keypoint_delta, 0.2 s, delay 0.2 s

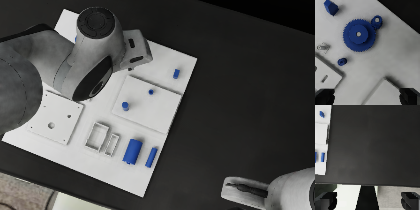R 206 803 -1, -1 100 -2, 96 1 -27, 78. L -111 1032 315, 0 100 -2, 96 0 28, 77. Camera 1109, 0 98 22, 100 0 0

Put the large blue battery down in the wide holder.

L520492400478500549517500465
